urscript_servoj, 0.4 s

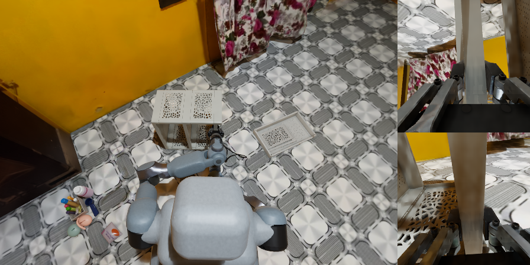R joints -51 82 -22 52 26 24 38, 566 -80 94, 96 -5 -26, -4 -100 3, 22. L joints 21 -77 40 -100 104 -18 81, 564 -64 371, 84 -3 -54, 3 100 -2, 23. Camera 7 14 1444, 43 2 -90, 2 -100 -2
servoj([-0.8871, 1.4324, -0.3863, 0.9100, 0.4536, 0.4126, 0.6717]) # right
rq_move(199) # right
servoj([0.3737, -1.3380, 0.7055, -1.7425, 1.8224, -0.3108, 1.4166]) # left
rq_move(198) # left

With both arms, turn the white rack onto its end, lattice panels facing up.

servoj([-0.8679, 1.4538, -0.3898, 0.8593, 0.4784, 0.4427, 0.6431]) # right
rq_move(255) # right
servoj([0.3781, -1.3467, 0.7200, -1.7163, 1.8434, -0.3036, 1.3969]) # left
rq_move(255) # left
